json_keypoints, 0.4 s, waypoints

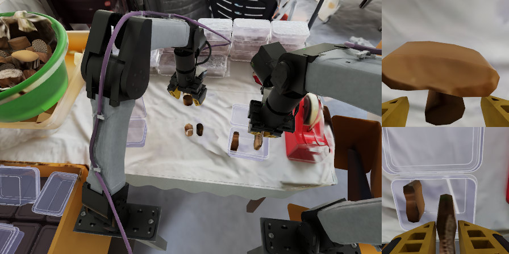R 234 -120 92, 14 7 -99, -12 -99 -8, 17. L 399 99 26, -2 1 -100, -35 -93 0, 65. Camera -83 7 548, 57 11 -82, 11 -99 -5
{"right": {"points": [218.1, -127.7, 210.6, 236.5, -101.4, 93.5, 232.2, -138.3, 90.4]}, "left": {"points": [401.2, 98.1, 145.9, 383.8, 58.9, 26.0, 414.1, 138.6, 25.9]}}

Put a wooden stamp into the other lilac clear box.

{"right": {"points": [236.2, -120.3, 169.3, 240.1, -107.9, 49.6, 237.7, -127.8, 49.2]}, "left": {"points": [402.7, 98.5, 149.0, 395.8, 83.4, 29.0, 407.4, 113.9, 28.9]}}
